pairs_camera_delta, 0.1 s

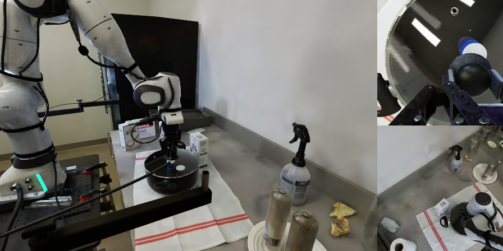R -74 124 837, 0 93 35, 47 -32 83, 46. Camera 564, 0 -93 -36

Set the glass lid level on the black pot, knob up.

position x=-2 y=+1 z=+0 rotation rx=-0.1 ry=-0.1 rz=+0.3 grip=-40
